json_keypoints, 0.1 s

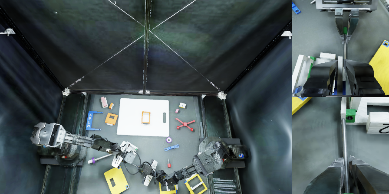R -97 30 17, 36 79 -50, 91 -42 0, 4. L -55 90 72, -21 -48 -85, -92 40 0, 9. Camera -177 10 1254, 42 -2 -91, 2 -100 3
{"right": {"points": [-140.7, -64.5, 76.8, -108.5, 35.0, 16.8, -86.4, 24.9, 16.7]}, "left": {"points": [-30.1, 147.1, 174.3, -68.1, 95.4, 71.9, -41.7, 83.9, 72.0]}}

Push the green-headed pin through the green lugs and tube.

{"right": {"points": [-139.5, -75.4, 75.6, -104.3, 22.6, 15.0, -86.2, 14.0, 15.1]}, "left": {"points": [-29.8, 144.9, 174.5, -64.0, 91.8, 71.9, -45.7, 83.8, 71.9]}}
